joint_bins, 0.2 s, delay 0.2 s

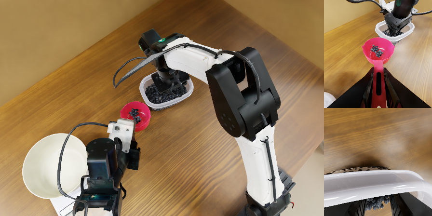R joints -8 128 94 -52 13 9, 430 -354 27, 5 -24 -97, -32 -93 21, 28. L joints -42 117 63 18 10 7, 374 -128 84, 48 -67 -56, -81 -58 0, 19. Camera 145 -44 745, 32 -29 -90, -68 -74 0

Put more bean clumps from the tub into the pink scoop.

128 117 127 129 128 128 53 128 128 128 128 128 128 0
